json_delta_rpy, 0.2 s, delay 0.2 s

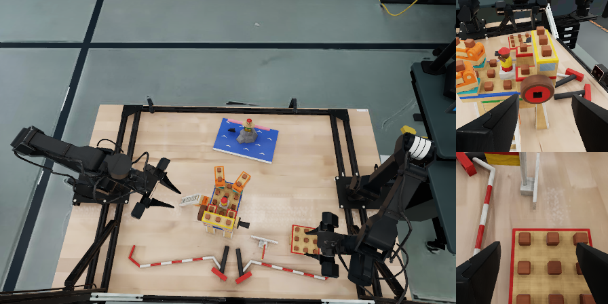R -196 -244 105, 10 69 -72, 99 -13 1, 58. L -93 184 236, -31 -86 -41, -94 34 0, 42. Camera -307 13 1034, 42 1 -91, 2 -100 0

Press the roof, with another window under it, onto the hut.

{"right": {"position": {"x": -0.6, "y": -2.7, "z": -11.9}}, "left": {"grip": 0.54}}
